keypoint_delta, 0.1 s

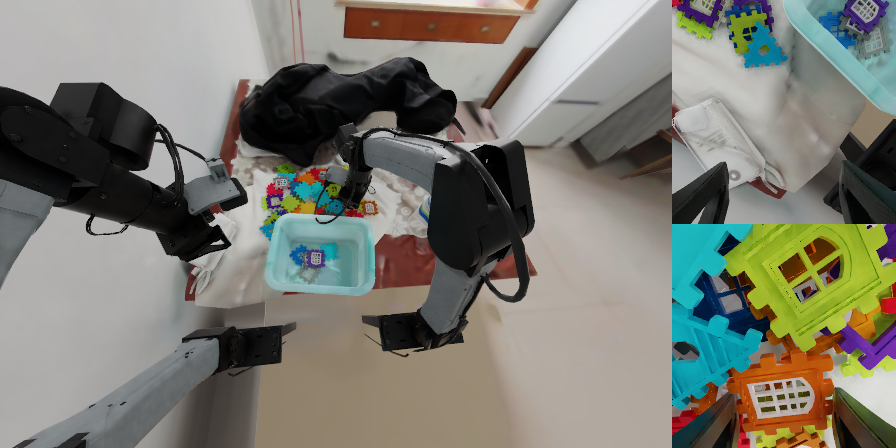R 70 523 330, -2 100 10, 42 -8 90, 54. L -215 339 138, 13 98 14, 63 3 -78, 66. Camera 552, 3 91 42, 100 -4 0

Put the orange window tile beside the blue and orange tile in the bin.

R506461506499499508495498499 L500500500503500497497500504
